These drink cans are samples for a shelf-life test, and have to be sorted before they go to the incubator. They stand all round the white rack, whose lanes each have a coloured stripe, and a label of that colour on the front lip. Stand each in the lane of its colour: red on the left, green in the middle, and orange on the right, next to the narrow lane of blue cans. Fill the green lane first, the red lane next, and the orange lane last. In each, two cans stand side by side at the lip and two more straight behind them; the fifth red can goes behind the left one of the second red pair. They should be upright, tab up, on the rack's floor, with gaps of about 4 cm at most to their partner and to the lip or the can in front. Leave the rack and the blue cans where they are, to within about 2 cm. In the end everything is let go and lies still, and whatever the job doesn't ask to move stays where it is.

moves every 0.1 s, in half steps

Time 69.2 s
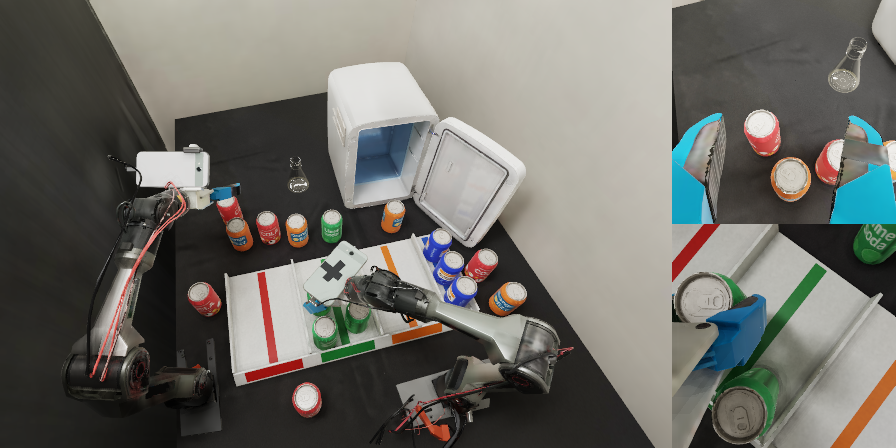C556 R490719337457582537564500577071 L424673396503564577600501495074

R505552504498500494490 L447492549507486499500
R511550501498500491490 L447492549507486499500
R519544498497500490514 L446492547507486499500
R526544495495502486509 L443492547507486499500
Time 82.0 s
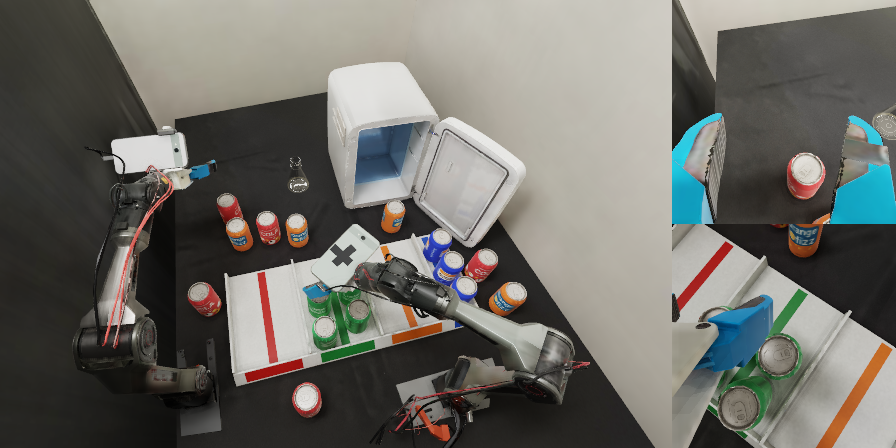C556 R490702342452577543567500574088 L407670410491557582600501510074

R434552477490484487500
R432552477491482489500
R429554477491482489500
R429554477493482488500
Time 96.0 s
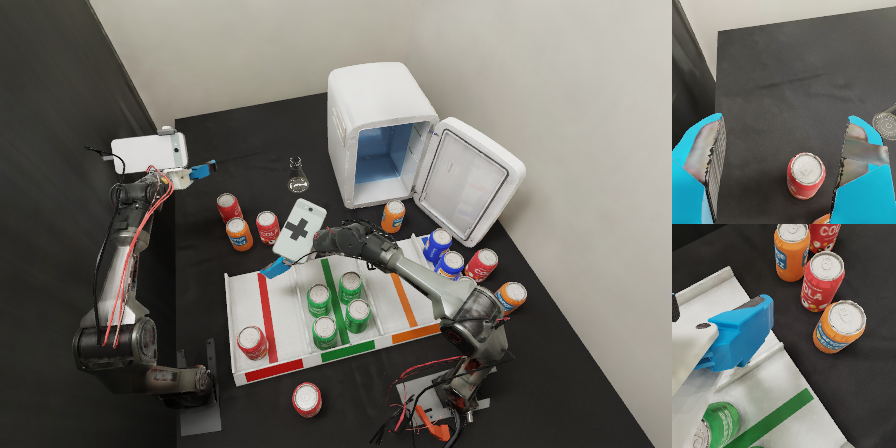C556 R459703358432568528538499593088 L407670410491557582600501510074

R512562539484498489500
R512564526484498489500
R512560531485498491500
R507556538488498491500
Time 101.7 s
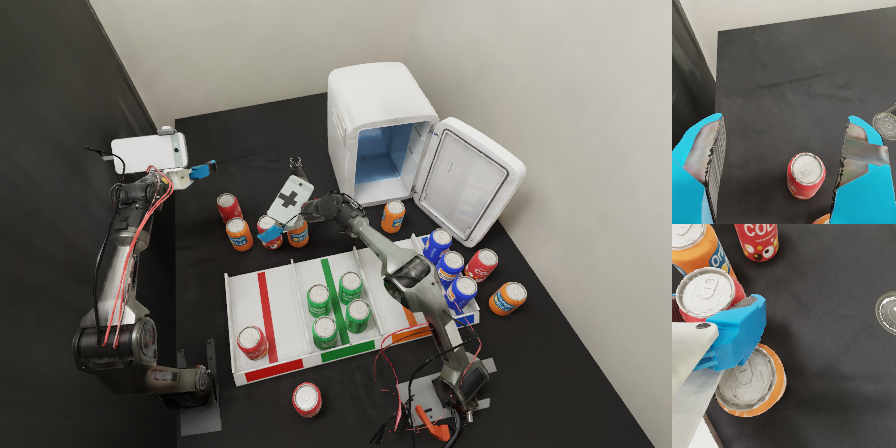C556 R449723394432567530541502591069 L407670410491557582600501510074

R483420498510500513490
R482422503510500513490
R482424506510502513490
R482424506510502513490
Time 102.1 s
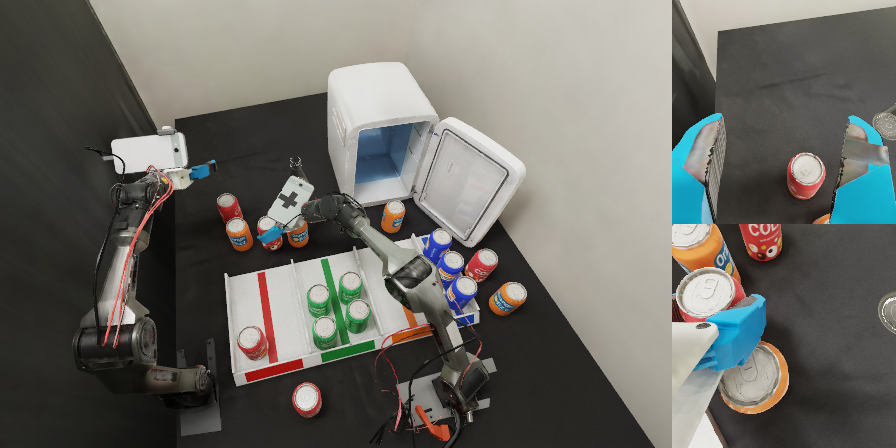C556 R449723393432567529541502591069 L407670410491557582600501510074

R482424506510502513490
R482424506510502513490
R483430508510502513490
R487448510507502509490
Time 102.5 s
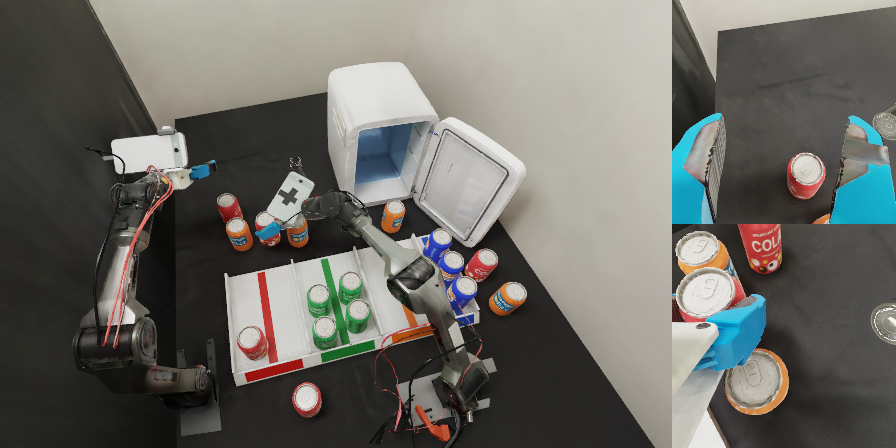C556 R448716394430564531541500591069 L407670410491557582600501510074

R492470509505502506490
R496490505
R498504501
R500506500
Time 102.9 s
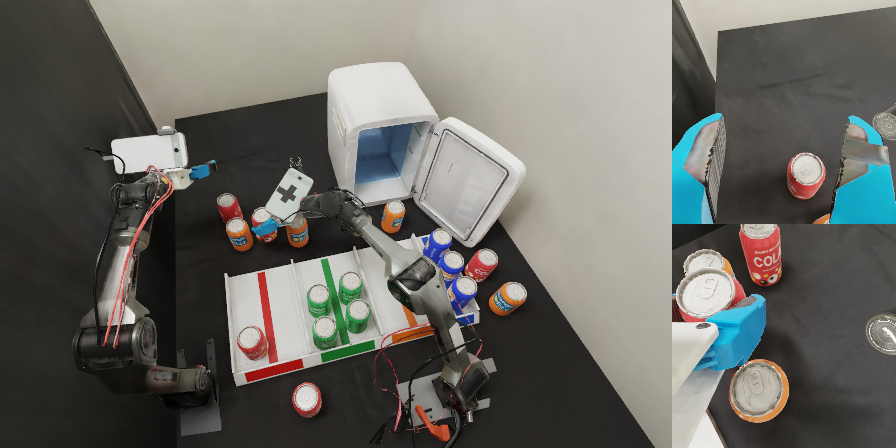C556 R446713394428561533541500591069 L407670410491557582600501510074

R501506502
R501506502
R501506502
R501506502
R501506502
R501506502
R501504502
R501504502
R508502471499494498490
R513500442498490497490
R513496435498488497490
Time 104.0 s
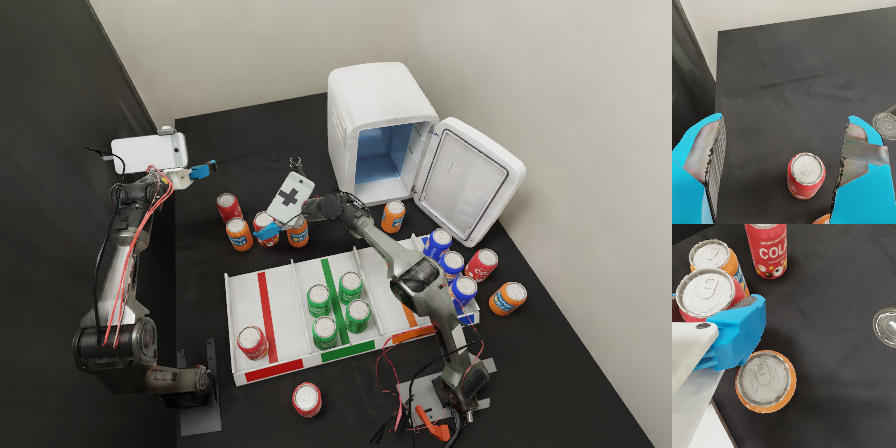C556 R448715390429563530540501592069 L407670410491557582600501510074

R512488425498486497490
R512484417499482498490
R513484422499484498490
R515488415499482498490
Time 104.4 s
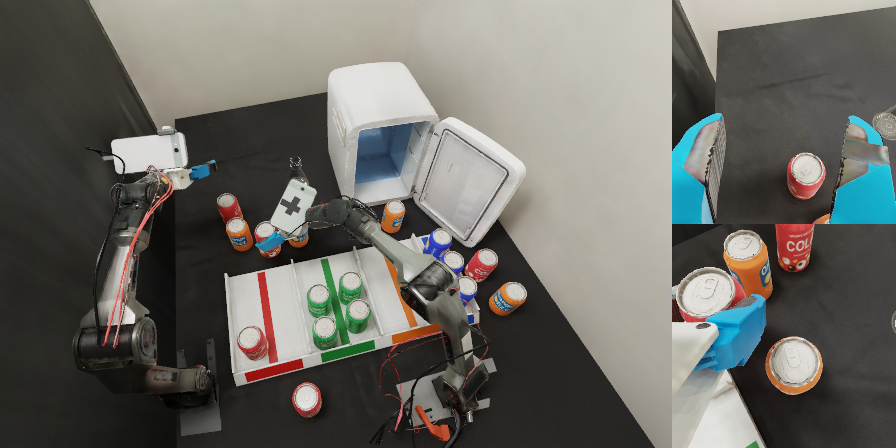C556 R451713379427564525533501594069 L407670410491557582600501510074

R519494407498480497490
R517496414498482497490
R516498409496480498490
R518498403496480498490
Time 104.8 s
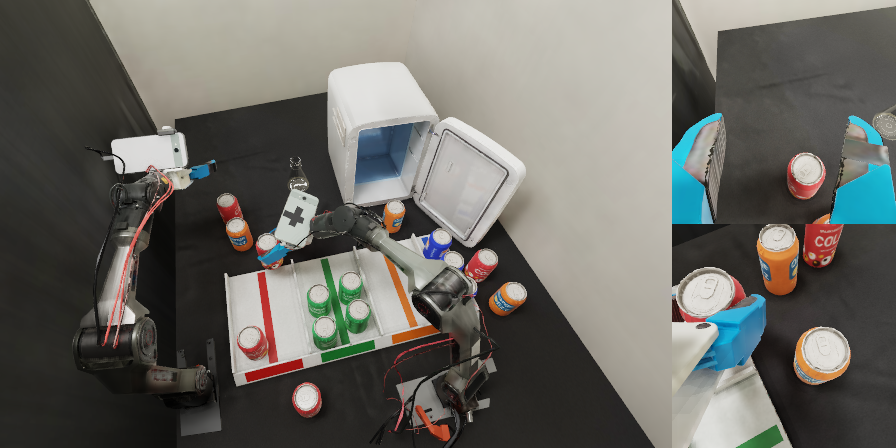C556 R453711368426565519526501597069 L407670410491557582600501510074

R517498408496480498490
R519500404496478498490
R521500400496478498490
R521500406496480498490
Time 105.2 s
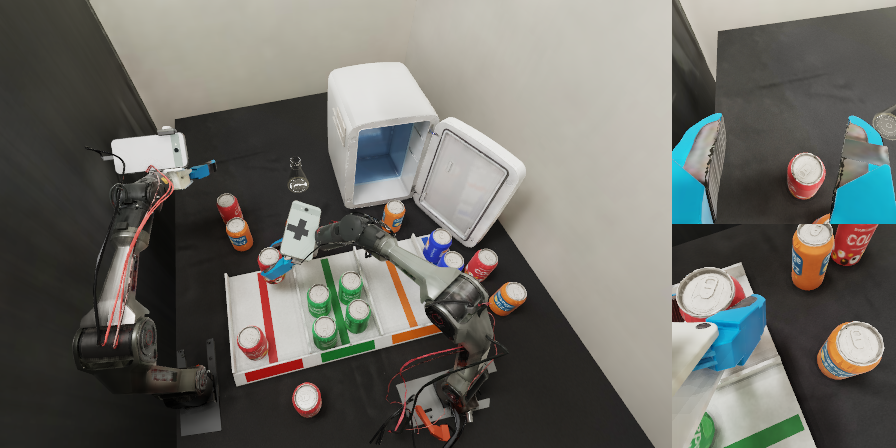C556 R456710356425565513518501598069 L407670410491557582600501510074

R522502402494478499490
R523502396494478499490
R521504403494478499490
R520506398494478499490
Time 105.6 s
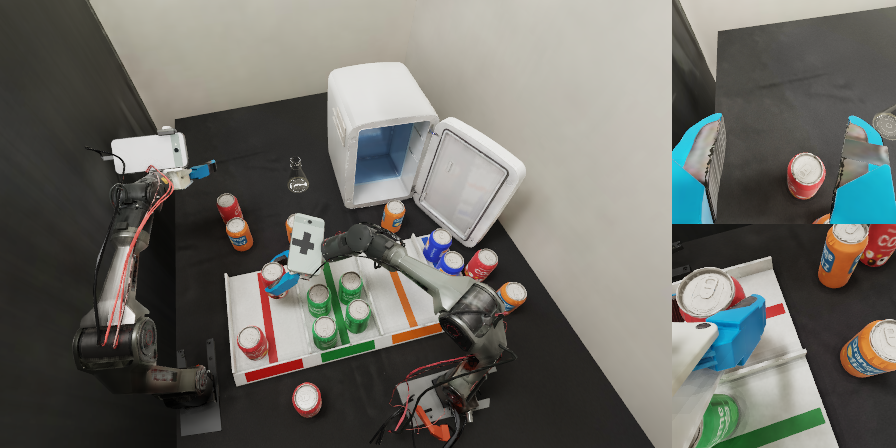C556 R460710344424565507510501600069 L407670410491557582600501510074

R524506393494476499490
R524508403494478499490
R524508398494478499490
R526510394493476501490
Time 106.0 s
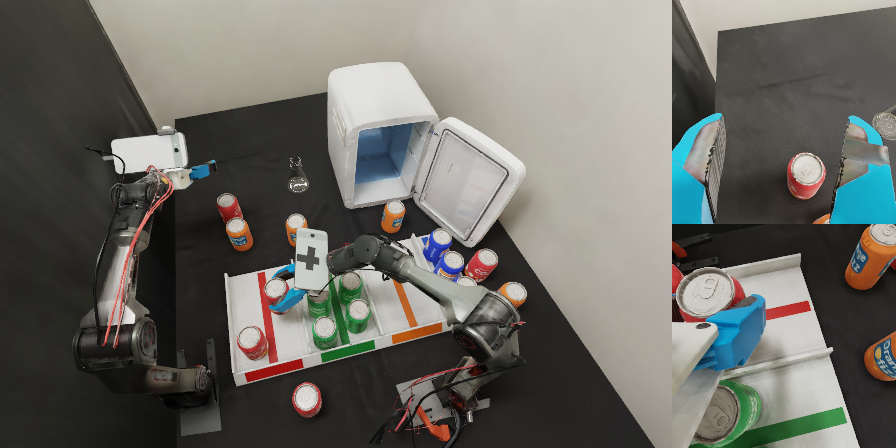C556 R463710333423564501501501600069 L407670410491557582600501510074

R524510400493478501490
R526516396493478501490
R528520392493476501490
R525520402493478501490
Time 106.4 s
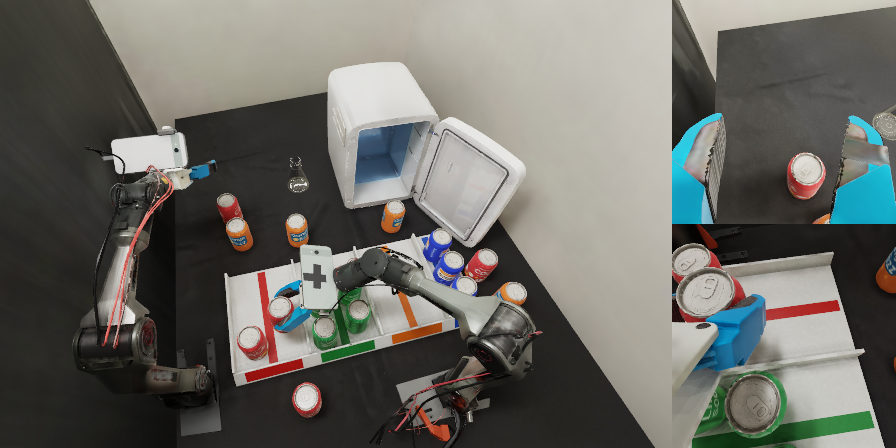C556 R467711321423564494493501600069 L407670410491557582600501510074

R523532412493482498490
R522546417493484498490
R517556434493486498490
R512558453492490496490
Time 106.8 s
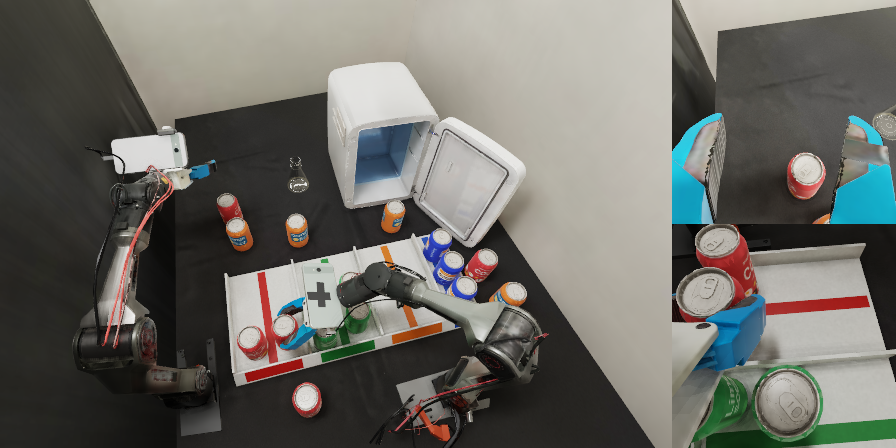C556 R469717312424564489487501599069 L407670410491557582600501510074

R509550465492492496490
R511546471494492495490
R517544469492492493514
R520540464491490492511
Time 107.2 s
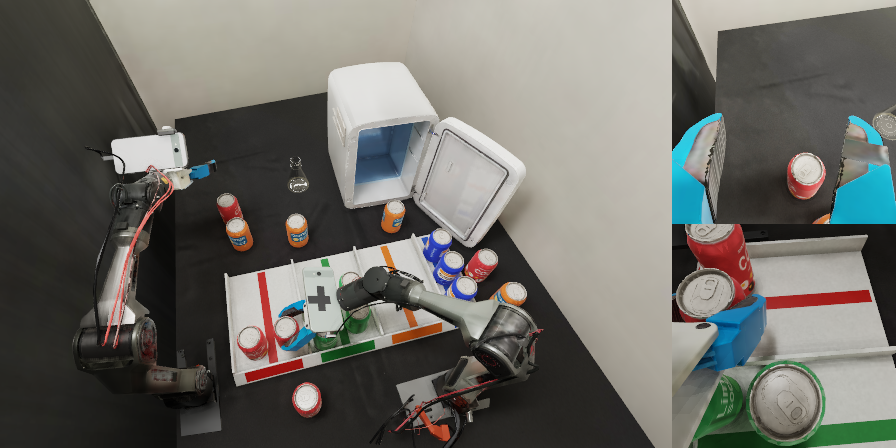C556 R469721313424564491488499599075 L407670410491557582600501510074

R528532461493488491508
R539530459494486489500
R551516461494486489500
R562504462491486489500
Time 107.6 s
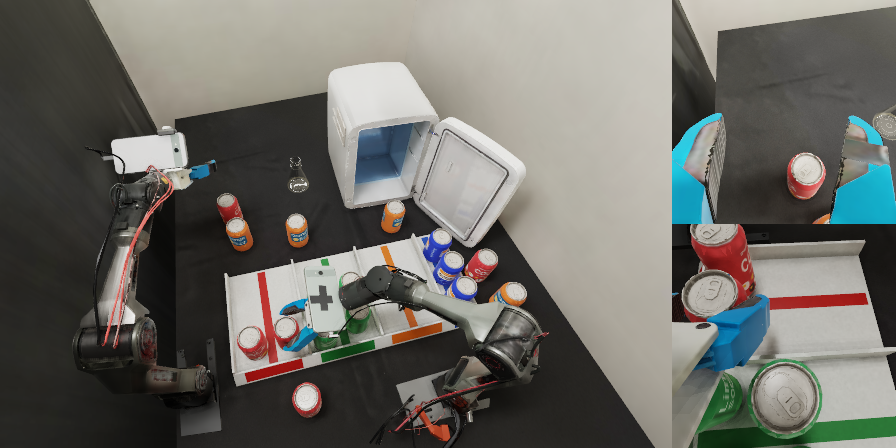C556 R471719313424564491486497599079 L407670410491557582600501510074

R577488453492490486500
R588478444492492483500
R581486432494494479500
R570504423494494476500
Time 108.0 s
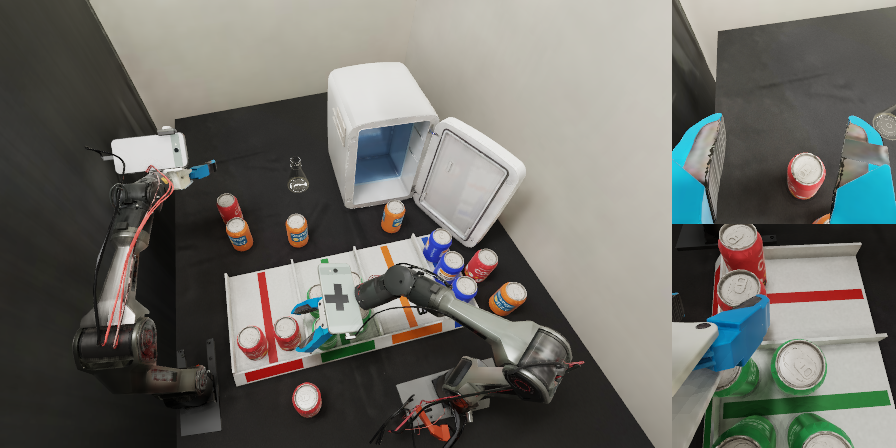C556 R480709309425566493487496599079 L407670410491557582600501510074

R557518423494496476509
R550524421496496475509
R548528422496496475505
R548532428499496476500
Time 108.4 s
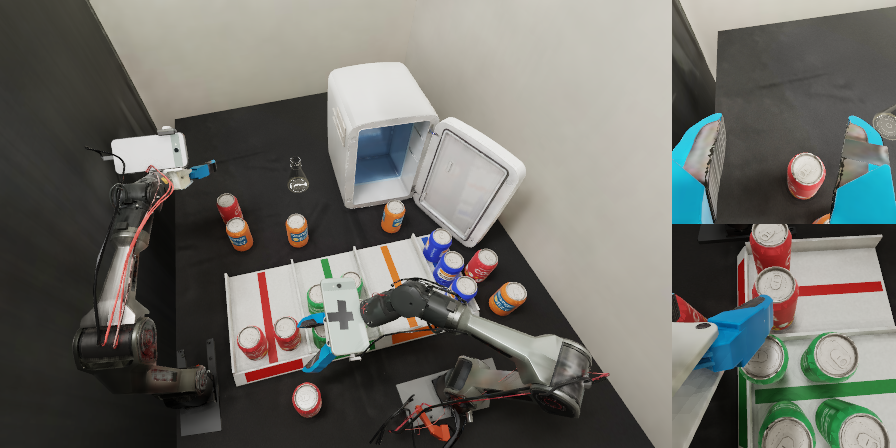C556 R484707299430571493487497599088 L407670410491557582600501510074

R550536434499498476500
R552540437499500473500
R552538440498502474500
R551536442498502474500
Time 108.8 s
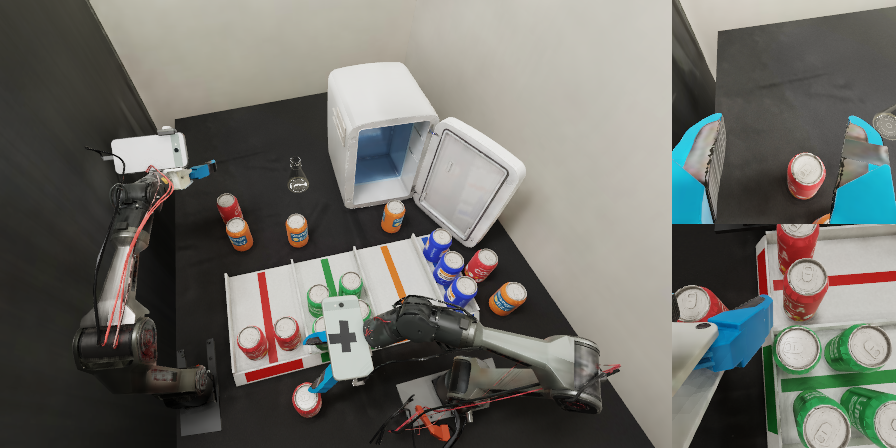C556 R488706288434575494488498599088 L407670410491557582600501510074

R547532446499502476500
R544532453500502477500
R543536461500502477500
R542538473501502479500
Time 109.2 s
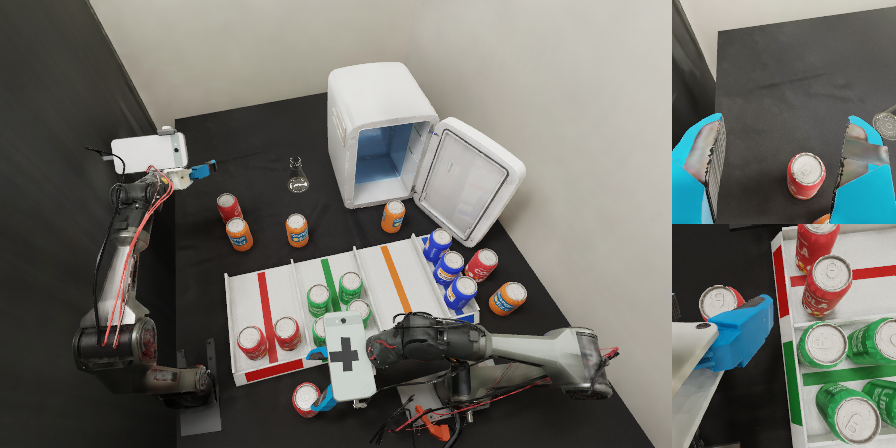C556 R490705280437577494491500600088 L407670410491557582600501510074

R540540479501500479500
R539540485502500480500
R537540489504500479500
R537540489504500479500
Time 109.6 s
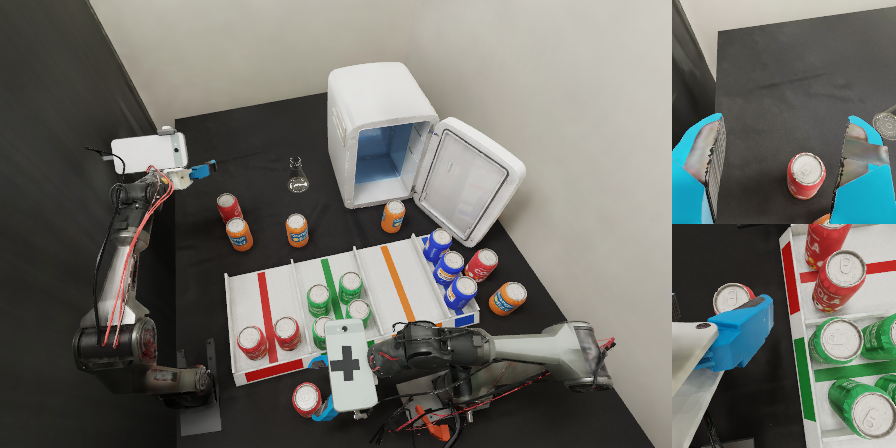C556 R492704276438578494492501600088 L407670410491557582600501510074

R537540492505500481500
R535542493505498481500
R534542501504498482500
R531542507505498484500
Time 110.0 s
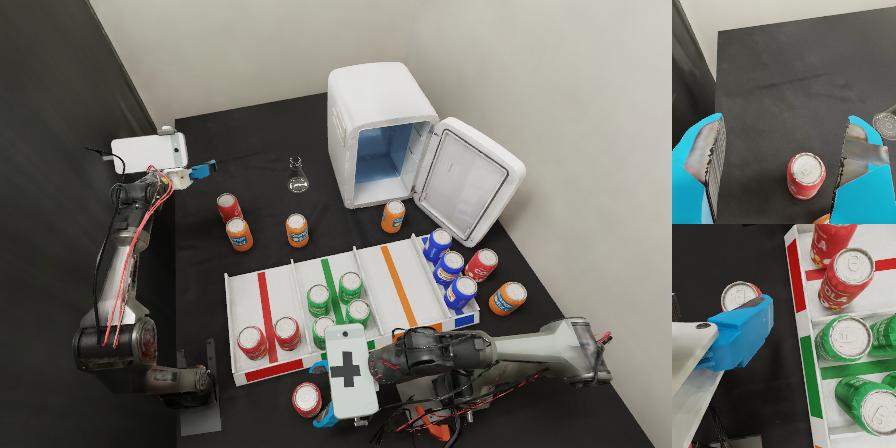C556 R492704274439579494492502600088 L407670410491557582600501510074

R531542507505498484500
R530542510507498482500
R530542510507498482500
R530542510505498484500
R526538508505498486500
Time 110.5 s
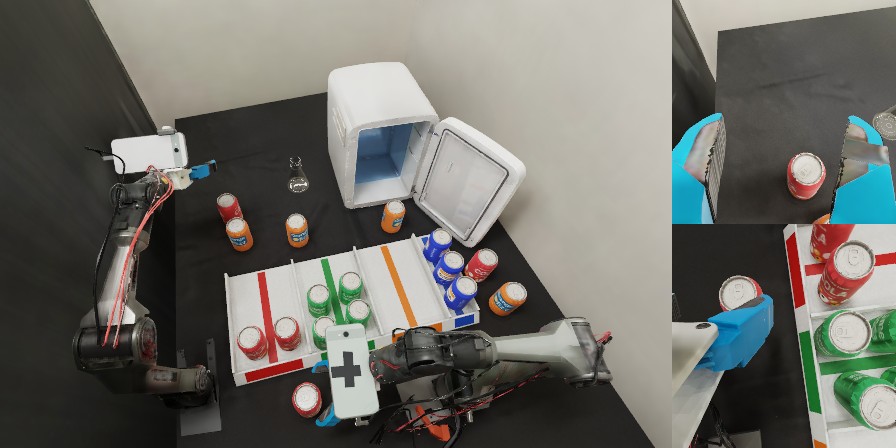C556 R494705274441581494492501600088 L407670410491557582600501510074

R519532505504498489500
R512524503504500492500
R507514502
R503506500
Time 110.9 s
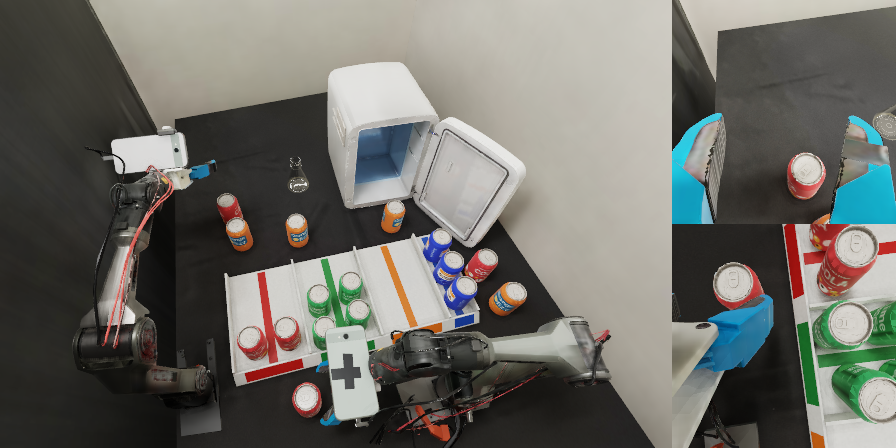C556 R496708275444583496492500600088 L407670410491557582600501510074

hold
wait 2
R485524497
R469548493499500498500
R458558495
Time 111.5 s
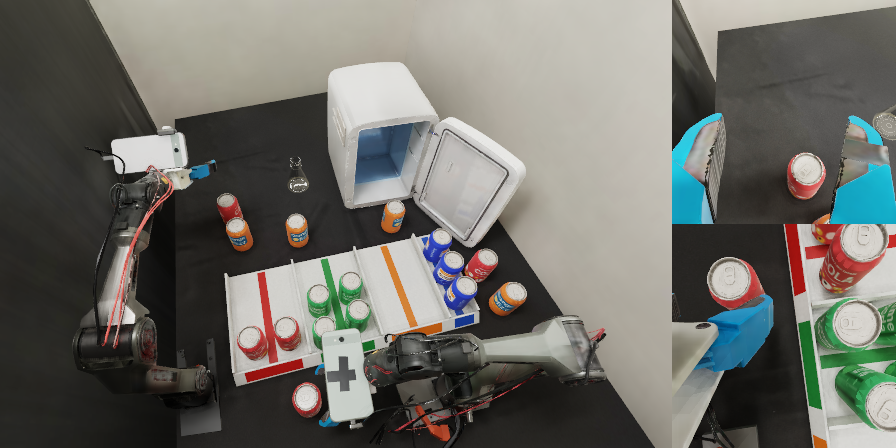C556 R495714275446584496492500600088 L407670410491557582600501510074

R451556495497500502500
R452546494
R454540493496500505500
R462530497496502505500
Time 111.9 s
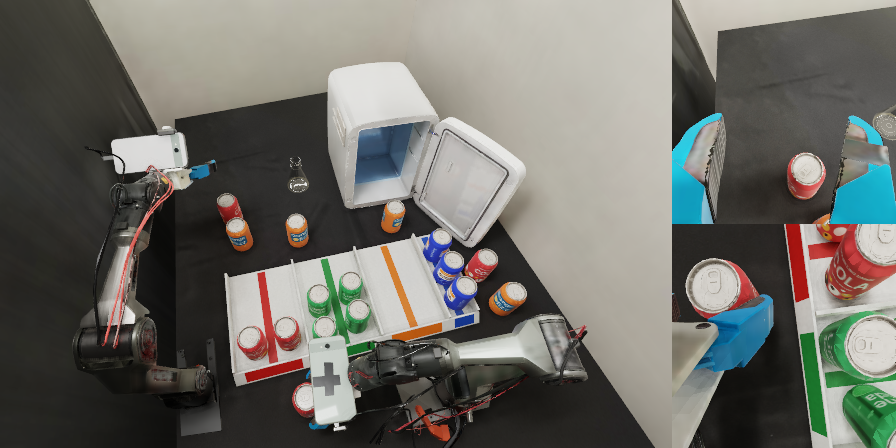C556 R489724274447585495491500600088 L407670410491557582600501510074

R468522497
R473512498
R479506499
R484500499499500506460
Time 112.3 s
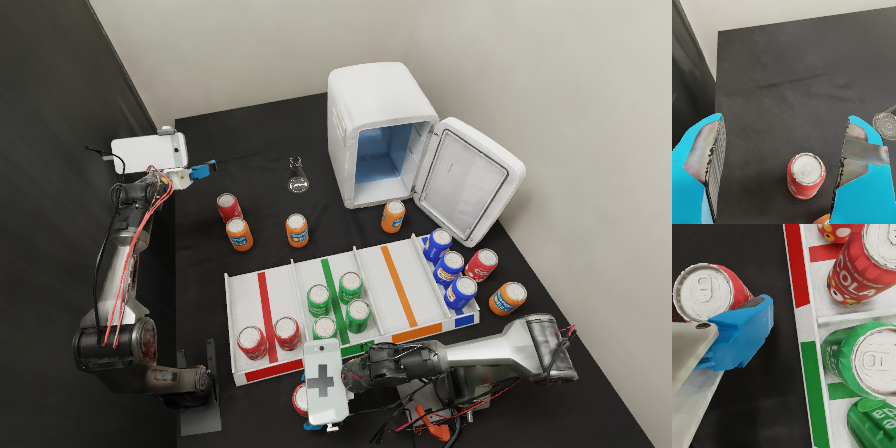C556 R486727274447585495492501600081 L407670410491557582600501510074

R487496500499500506460
R490494497498500504467
R492494499500500503468
R476456501500500510468
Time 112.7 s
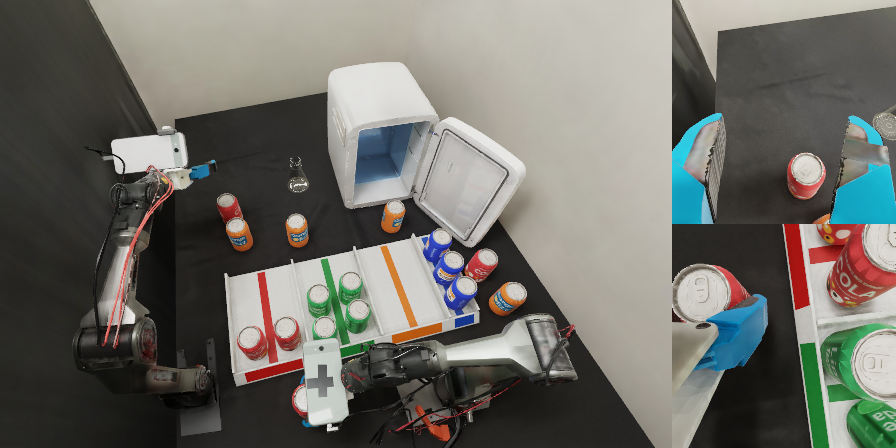C556 R486728274447584495492501600073 L407670410491557582600501510074

R461416502499502518468
R453378518499506518490
R443344534500512523490
R447364533501510524490
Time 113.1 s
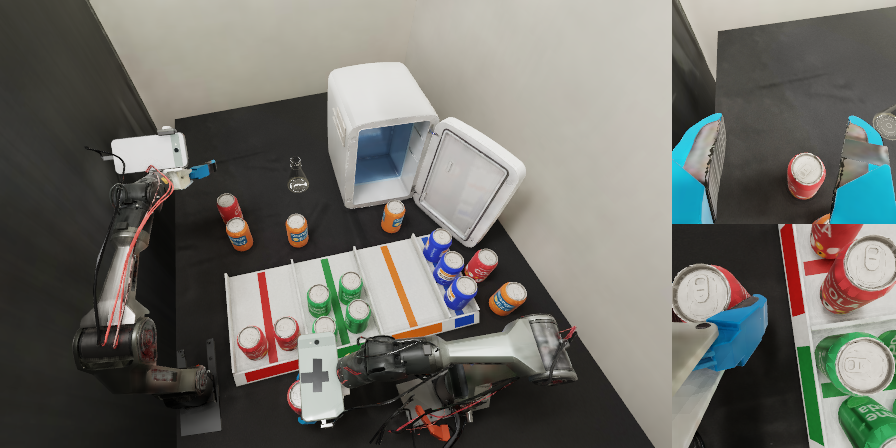C556 R483717275446584496494501600073 L407670410491557582600501510074

R452370545502516522490
R454374556501520514490
R454366568500524513490
R450362579500528513490
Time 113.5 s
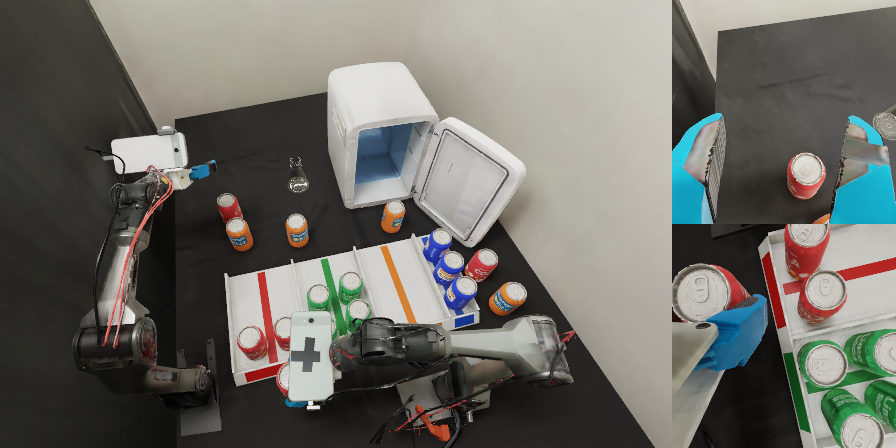C556 R478703283445583501503500600073 L407670410491557582600501510074

R451374584503528513490
R455388586501528512490
R468418560501520512490
R479440534501512512490
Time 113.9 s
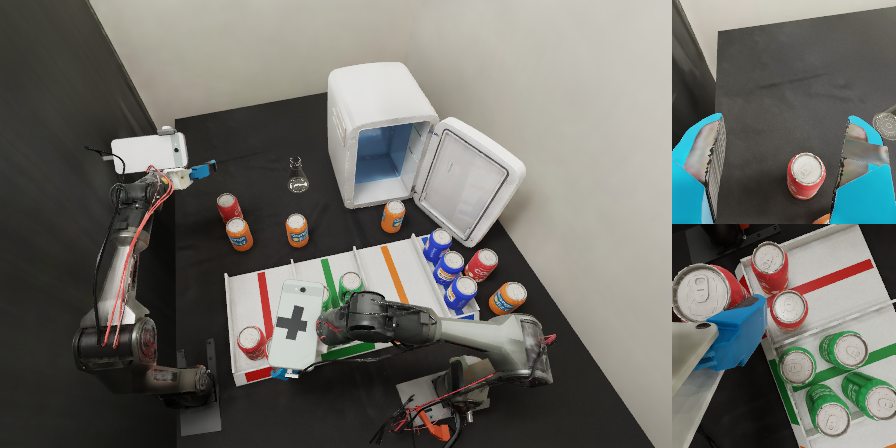C556 R473692294446583509516500599073 L407670410491557582600501510074

R485454517503506513490
R485458509503502513490
R482454509503502513490
R482454509504502515490
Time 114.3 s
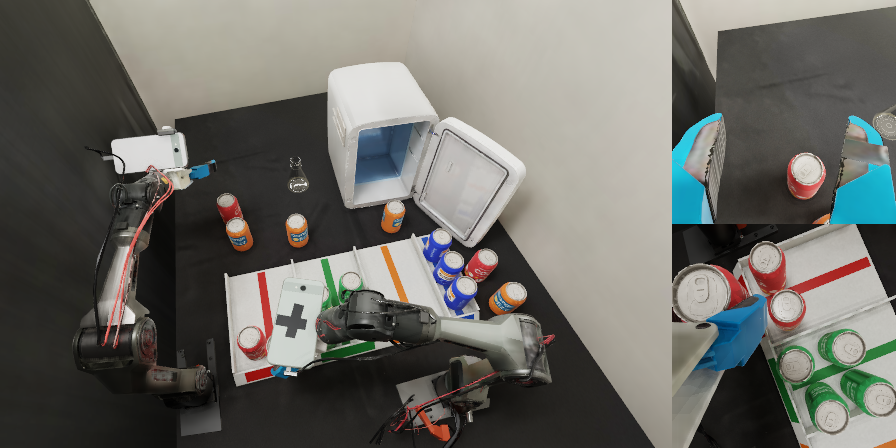C556 R473691294446583509517500599073 L407670410491557582600501510074

R485460509503502513490
R489470506500502510490
R492476503501500507490
R494480502501500507490
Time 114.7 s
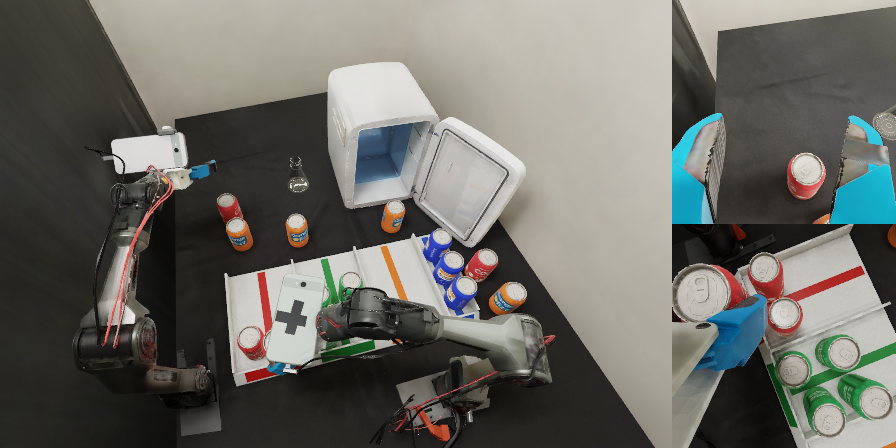C556 R472688295443581510517500598073 L407670410491557582600501510074

R496488501
R497496500
hold
R502504499
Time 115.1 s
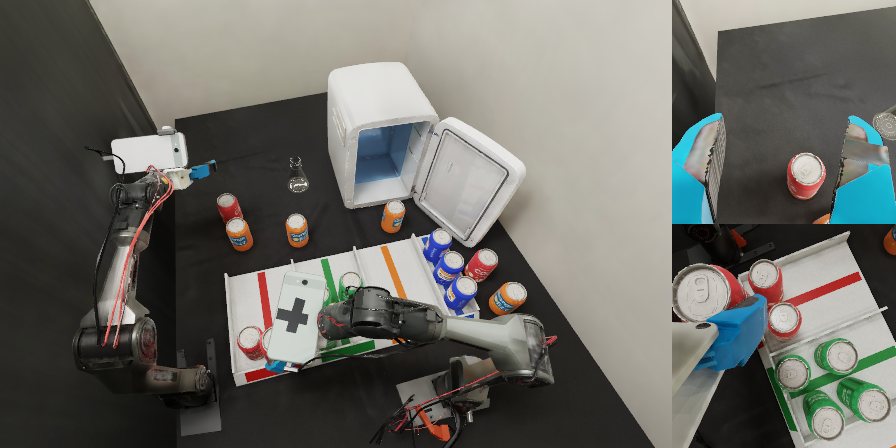C556 R471686296441580511518500598073 L407670410491557582600501510074

R502504499
R502504499
R502504499
R502504499
R502504499
R500504497
R500504497
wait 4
R489496521502506499490
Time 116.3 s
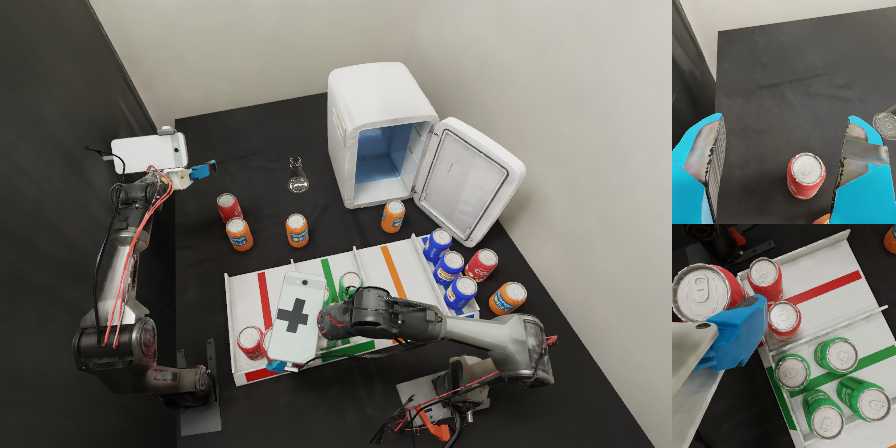C556 R471687296442580511518500598073 L407670410491557582600501510074

R478492547503512498490
R468492570503518498490
R467496584505520496490
R469504590505522496490
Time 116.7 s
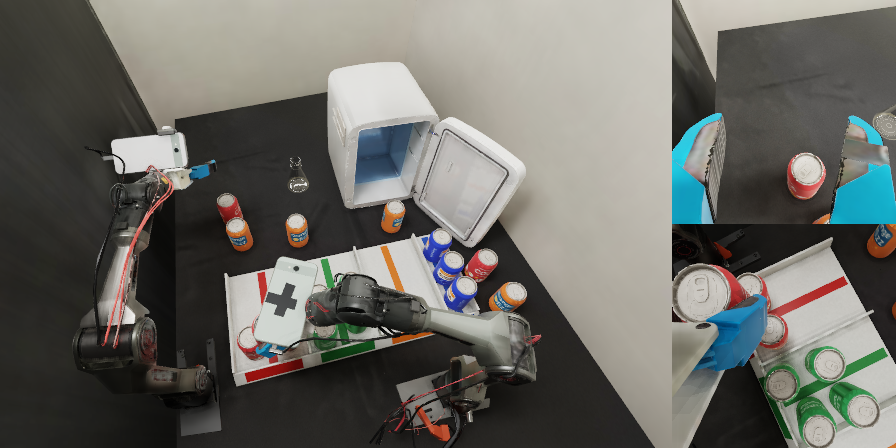C556 R465685305442580516525499597073 L407670410491557582599501510074

R470506589504522495490
R471510586504522495490
R471512586505522496490
R467518584505522496490
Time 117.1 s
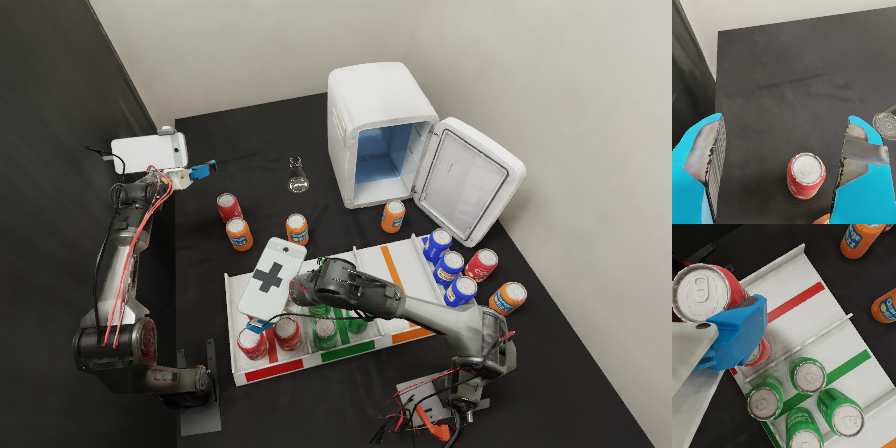C556 R459687317445580523536498593073 L407670410491557582599501510074

R464522584504522499490
R459534575504522499490
R459542567503520500490
R456556551503518500490
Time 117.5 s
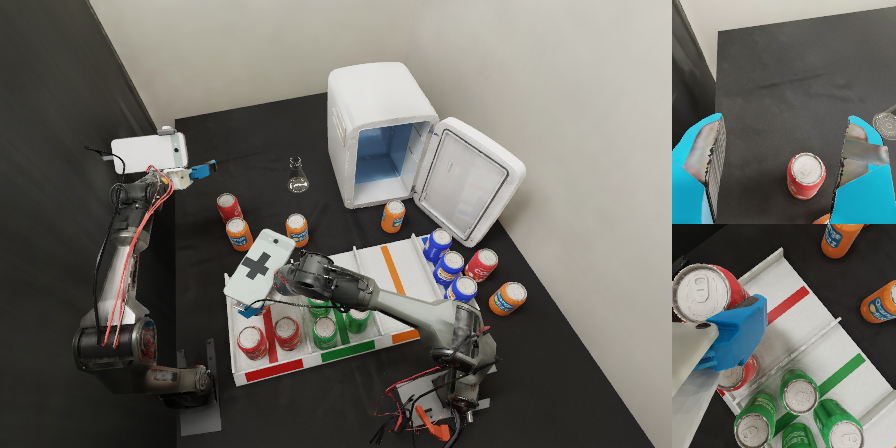C556 R453694327449581529545497589073 L407670410491557582600501510074

R458566537500518500490
R474546525502512499490
R477552513500510497490
R476562506499510496490
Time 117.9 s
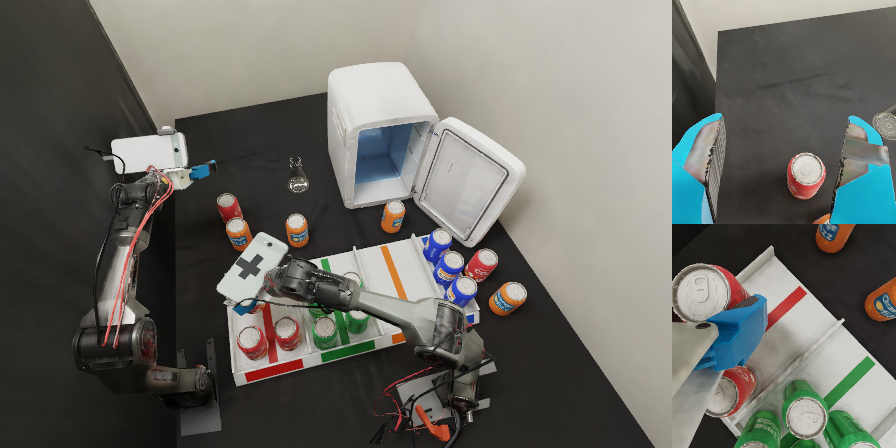C556 R448703331451581532552498585073 L407670410491557582599501510074

R472572499499510498490
R472582496498508497490
R478580497499506496490
R482574499
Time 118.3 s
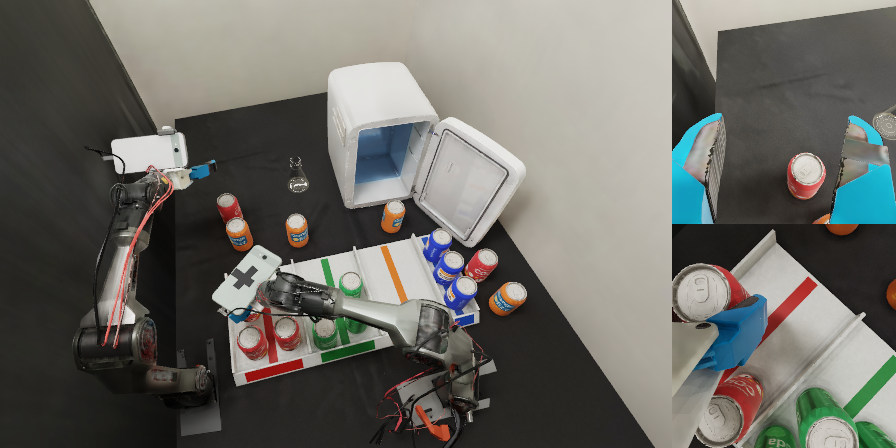C556 R444716329454583532556500583073 L407670410491557582599501510074

R488558501
R495544504
R502534503503500498490
R508532501502500496490
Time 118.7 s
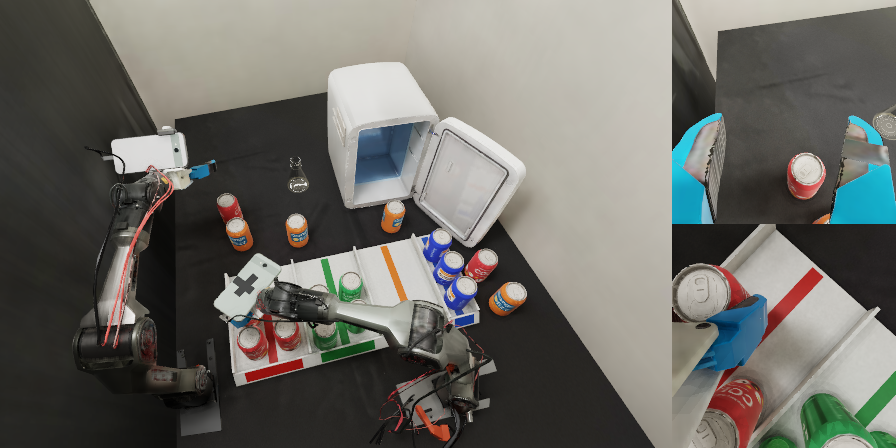C556 R443724329455583532557500582073 L407670410491557582599501510074

R516530501501502492514
R523530500500502490508
R527522499500502490505
R533518497501500489500
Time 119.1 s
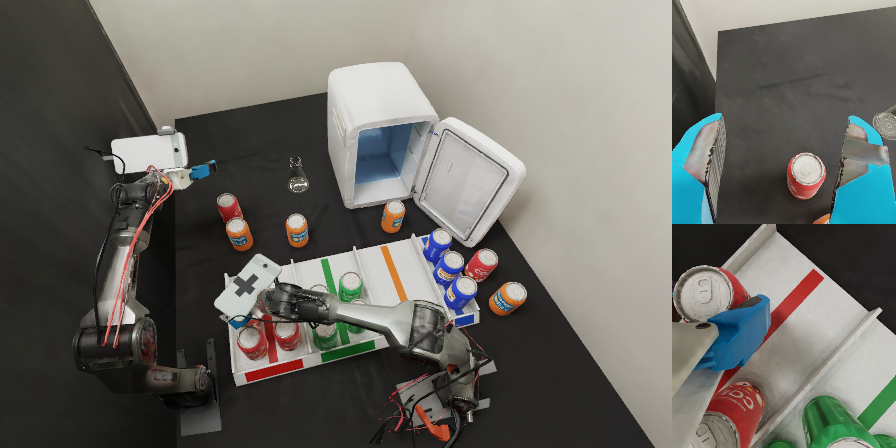C556 R443723329453582532557501582081 L407670410491557582599501510074

R531500494504500495500
R526486495506500498500
R529458495507502499500
R535438493506504501500
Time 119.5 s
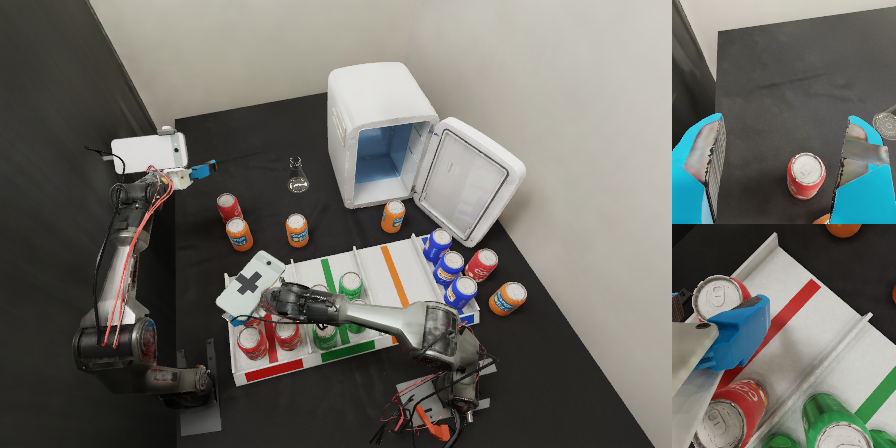C556 R443714328449579534557502582080 L407670410491557582599501510074

R551426504503506498508
R565420515502508493508
R554456514501506489505
R543496510500504487500
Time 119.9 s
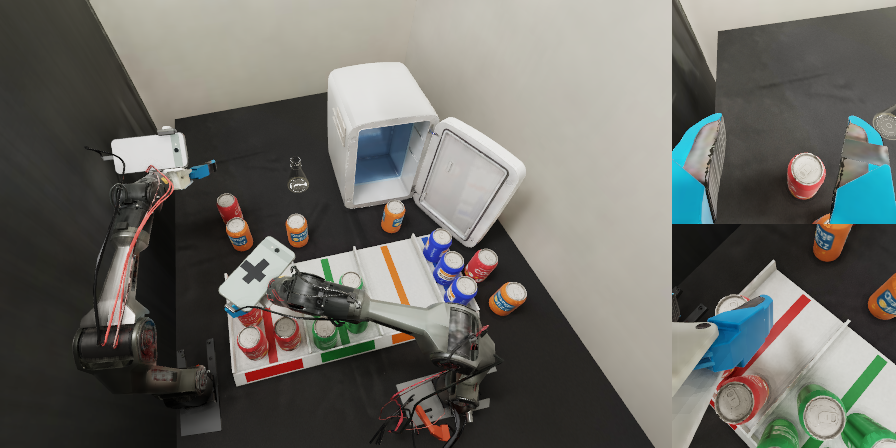C556 R447697329445575537559503581088 L407670410491557582599501510074

R534530504496502485500
R530542502496502485500
R530542502496502485500
R530542502498502484500
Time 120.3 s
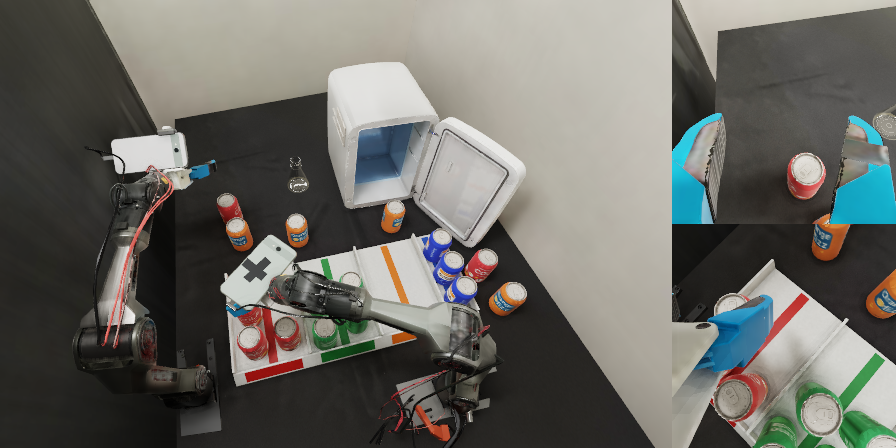C556 R448698329446576537559502581088 L407670410491557582599501510074

R524536502497502487500
R517526502498502491500
R507518502499502493500
R501512502
